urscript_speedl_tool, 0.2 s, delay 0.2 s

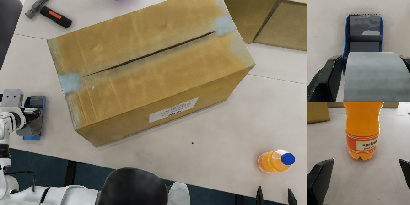R 361 865 -17, 6 17 98, 100 0 -6, 82. L -397 855 224, 2 89 46, 100 -2 -1, 57. Camera 919, 0 96 29, 100 0 0

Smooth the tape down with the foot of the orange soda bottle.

speedl(in_tool([0.000, 0.000, 0.000, 0.00, 0.00, 0.00]), a=5) # right
rq_move(0) # right
speedl(in_tool([0.012, 0.035, -0.040, -0.36, 0.07, 0.65]), a=5) # left
rq_move(204) # left
